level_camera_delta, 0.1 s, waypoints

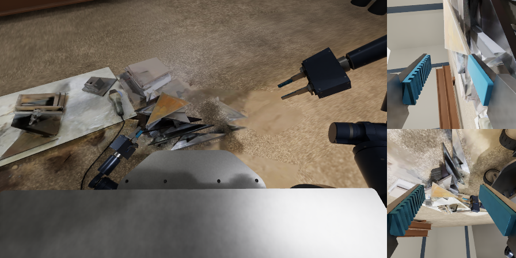R 377 397 370, -64 77 5, -8 0 -100, 58. L -305 654 305, 45 11 89, -14 99 -6, 39. Base. Camera 890, 1 90 44, 100 -1 0

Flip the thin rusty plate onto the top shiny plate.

R500500500500500500499 L500494499500501499499 B500500500
